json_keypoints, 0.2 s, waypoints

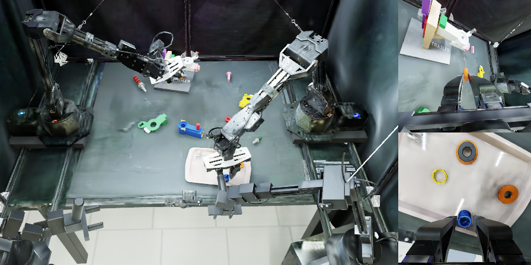R -234 -126 28, 0 0 -100, 27 -96 1, 24. L 142 27 148, 54 -56 -63, -7 -78 62, 9. Camera -883 -16 1017, 65 -2 -76, -2 -100 0
{"right": {"points": [-234.4, -125.4, 148.1, -239.7, -104.7, 28.0, -228.0, -147.0, 28.2]}, "left": {"points": [76.9, 93.7, 224.3, 140.8, 15.7, 157.6, 142.8, 38.4, 139.4]}}

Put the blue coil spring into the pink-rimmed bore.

{"right": {"points": [-235.0, -124.0, 150.6, -240.6, -101.5, 30.5, -228.3, -147.8, 30.8]}, "left": {"points": [77.3, 93.8, 224.7, 141.0, 19.0, 155.1, 142.5, 34.6, 142.5]}}
